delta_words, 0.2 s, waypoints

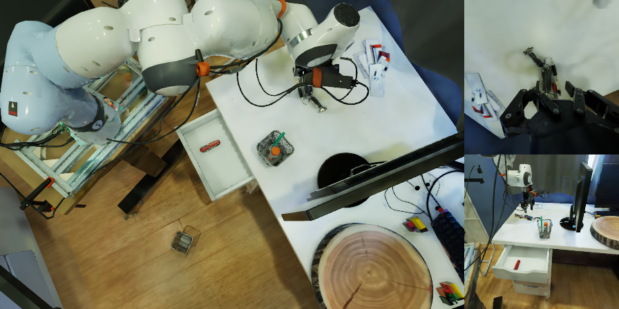R 280 957 473, 1 100 0, -100 1 9, 67. Camera 1038, 0 98 21, 100 0 0

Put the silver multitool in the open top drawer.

R right 9 down 2 away 14 ccw 1 tipleft 1 close 1
